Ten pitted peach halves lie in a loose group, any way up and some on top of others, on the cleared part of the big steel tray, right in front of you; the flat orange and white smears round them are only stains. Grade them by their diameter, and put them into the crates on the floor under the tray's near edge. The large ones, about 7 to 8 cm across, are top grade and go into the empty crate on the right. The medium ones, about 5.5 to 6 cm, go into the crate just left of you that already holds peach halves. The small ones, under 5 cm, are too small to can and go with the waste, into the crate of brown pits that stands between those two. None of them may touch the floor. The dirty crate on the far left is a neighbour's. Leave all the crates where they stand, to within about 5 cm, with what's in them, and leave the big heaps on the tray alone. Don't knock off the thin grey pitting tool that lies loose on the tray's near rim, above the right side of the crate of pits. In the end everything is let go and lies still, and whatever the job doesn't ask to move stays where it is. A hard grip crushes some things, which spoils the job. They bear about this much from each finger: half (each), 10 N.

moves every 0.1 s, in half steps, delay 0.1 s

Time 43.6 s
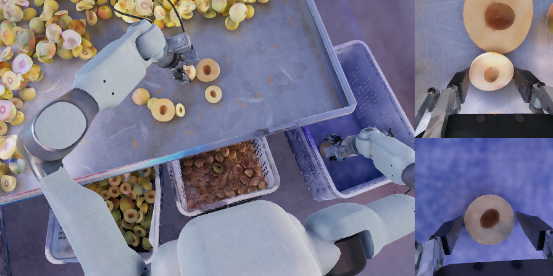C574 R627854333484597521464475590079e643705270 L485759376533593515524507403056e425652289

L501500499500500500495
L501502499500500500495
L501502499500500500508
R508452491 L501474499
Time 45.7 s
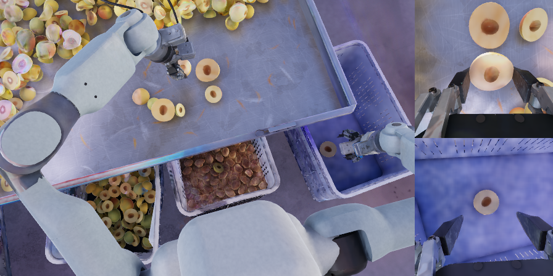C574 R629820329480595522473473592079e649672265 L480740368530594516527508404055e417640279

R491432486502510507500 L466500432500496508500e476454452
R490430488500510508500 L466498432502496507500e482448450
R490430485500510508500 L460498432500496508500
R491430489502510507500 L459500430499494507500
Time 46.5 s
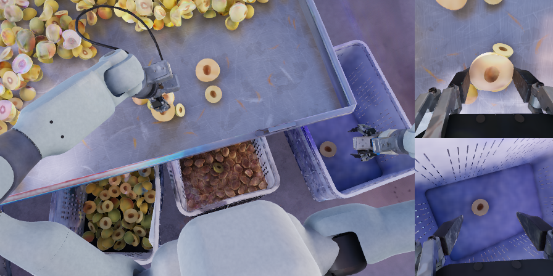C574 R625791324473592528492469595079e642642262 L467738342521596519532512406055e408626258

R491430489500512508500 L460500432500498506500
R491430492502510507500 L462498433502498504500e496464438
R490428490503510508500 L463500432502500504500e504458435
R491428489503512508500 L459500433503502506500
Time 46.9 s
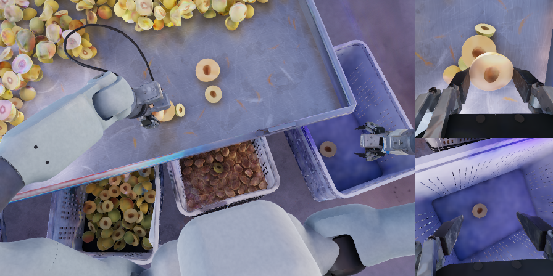C574 R623777323470590531502468595079e636630258 L460738329518596521533514407055e405620246

R494430489502512507500 L462500433503502503500
R490430490502510507500 L466500432503504500500
R488430492502510507500 L466500432504506498500e491484420
R483430495500508506508 L467500430503508497500e492486415
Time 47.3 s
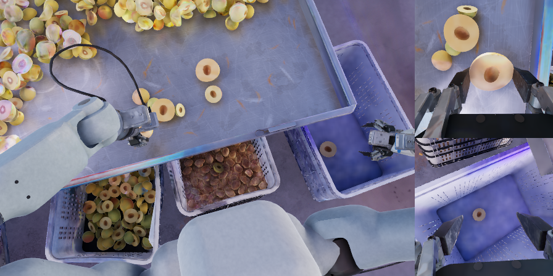C574 R621762321468588535512467594079e629620252 L454737316519595523529517406055e401618231

R480432498500506503508 L461500430504508498500
R470434505499500501506e476472452 L466500432506508497500
R461438509e480480451 L469500431504508496500
R452442524500494497500 L469500431504510496500
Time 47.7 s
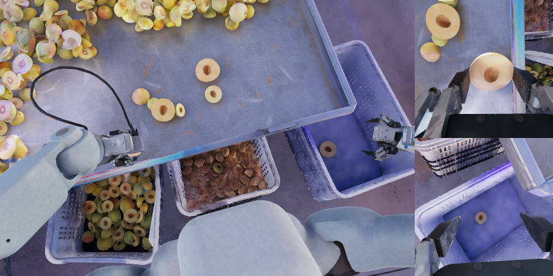C574 R616750321467588534514469594087e623612247 L447736303521594526522521405055e397620212

R448452523496490493500 L469500434506512494500
R443464525493484490500 L470500433506512494500
R440472528493480487500 L469498434506510494500
R437478531491478486500 L469500434506510494500
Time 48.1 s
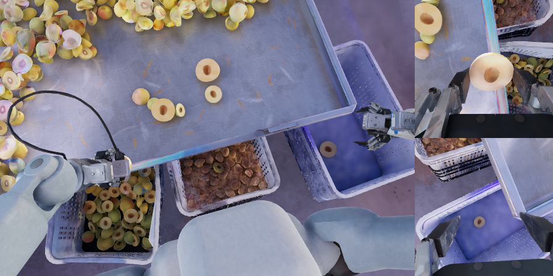C574 R605742325470592526504473596087e618608247 L440736290527592527512525404055e397626192

R436484533491478486500e484492537 L466504434506510494500e533510407
R436488536493478485500e486496544 L463510434506508497500e542500421
R434488537493478485500 L463514437506508497500
R434488534491476486500 L465524441504508498500
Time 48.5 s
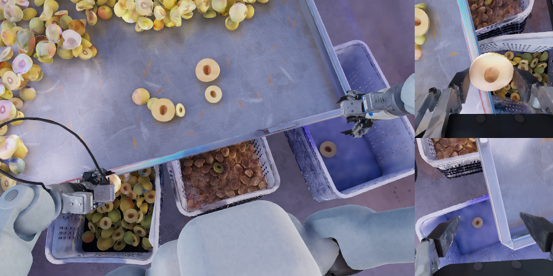C574 R593740331477596516487481597087e613606256 L434737278532590529503529404055e403627176

R437488537491476486500 L462534447504506501500
R439490538493478485500 L465544453504504501500
R437490537493480485500 L468552458503502503500
R436492536494480489500 L471560470503500506500
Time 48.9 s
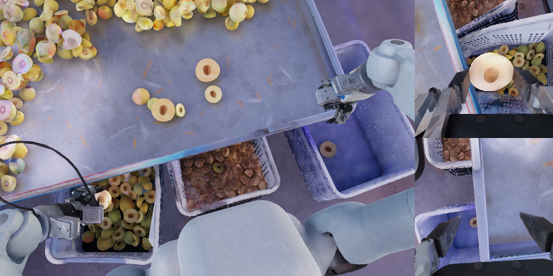C574 R580738337485599506470490595087e606605269 L426745269531590531497533406055e407626171

R436494538496482490500e463504556 L474562478503500506500
R436496536497484489500 L480566484500500506500
R433496536497484492500 L480570486502498507500
R434498534498484493500 L479570491502496507500
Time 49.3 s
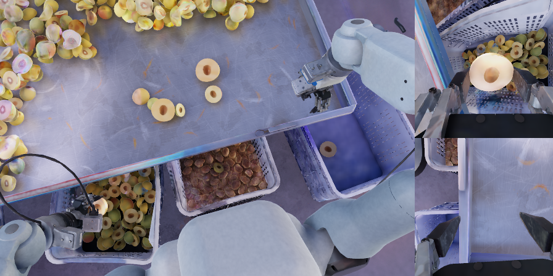C574 R567737343491600501459496591087e596605280 L421758267525591533493536407055e402630172

R434500537500486494500 L480572489499496507500
R434500534500488494500 L480572492500498508500
R436500536501490496500 L481572491500498508500e463528533
R434502534503490497500e471514536 L480572489500496508500e464530535
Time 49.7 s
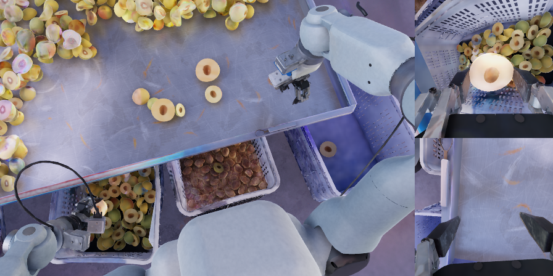C574 R555737349495600500451498587087e587606288 L417772266518592535491537408055e395637177

R434504534504490498500e475516535 L478572488500496508500
R430504533504490501500 L480572486499498507500
R433504533506492500500 L478574488497498509500
R433504533506494500500 L477574489499498510500
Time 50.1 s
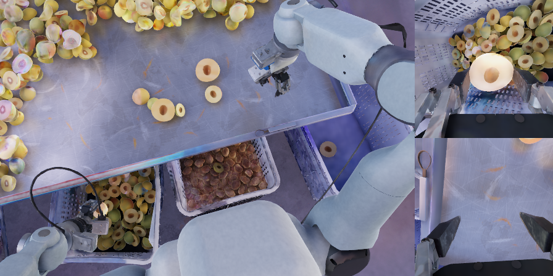C574 R542738355495600502446496584087e581609295 L412786266511593536490537408055e388646183

R433506533504494501500e480522533 L478572488500498508500
R432506534506492503500e488528536 L477572486500496508500
R430506533506492503500 L476574488502496510500
R431504531506494503500 L477574489500498508500
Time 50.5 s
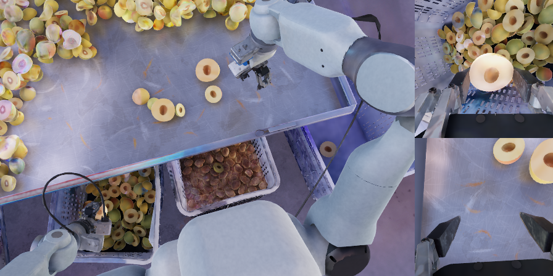C574 R528740361494600505442493581087e575613301 L408799266504592539488539409055e382657187

R430506533506494503500 L477574486499498510500
R432506534506494503500e484532534 L477572501499498507500
R432506534506494503500e490538537 L486570512
R455502518 L486542509
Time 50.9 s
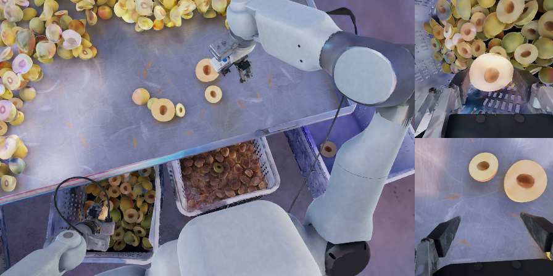C574 R515741367493599508439489578087e569617306 L405814267500592539487538409055e379670190

R462502516503496500500 L486534512
R461502521504496498500 L486538517
R455502521504496501500e494528524 L488540522
R475500515e515526522 L486520514
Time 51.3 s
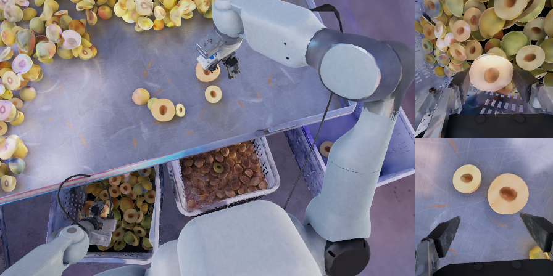C574 R508742370493599510436488576087e567621310 L404821270500593538487538408055e378678192

R476500510 L489516512
R476500510501498501500 L492518512
R478500512 L492520512
R480500509503498500500e506518514 L490514510
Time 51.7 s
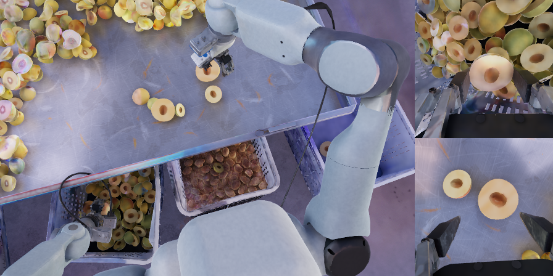C574 R504742372491599510436487576087e567625313 L403825271500593538487538408055e378683193

R485500507e512520514 L490512510
R483500506 L493510510
R486500509501498501500 L493510507
R488500510 L493510507
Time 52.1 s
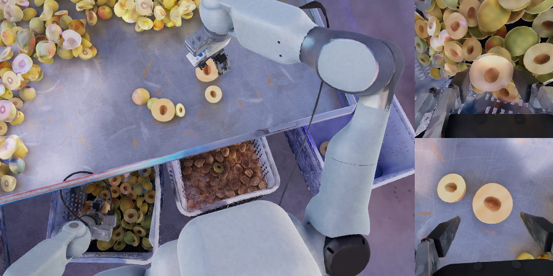C574 R501743373491599511436486575087e567628315 L403827272500593538487538408055e378685194

R486500506e507514510 L493508507
R492498503e509512508 L494504506
R496498502 L496500504
L496500504
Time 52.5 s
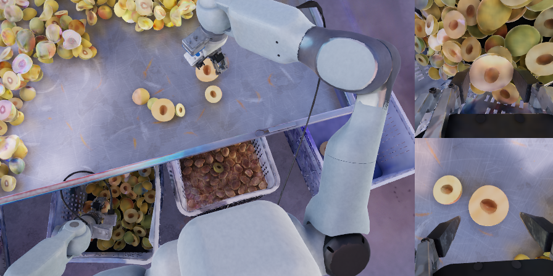C574 R500743374491599511435486575087e567629316 L402828273500593538487537408055e378687195

L496500504
L496498504
hold
hold
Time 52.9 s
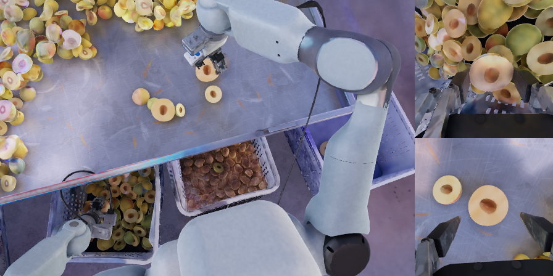C574 R500743374491599511435486575087e567629316 L402828274500592538487538408055e378687195

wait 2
L499506499
L500510500
L501512499
L503514497
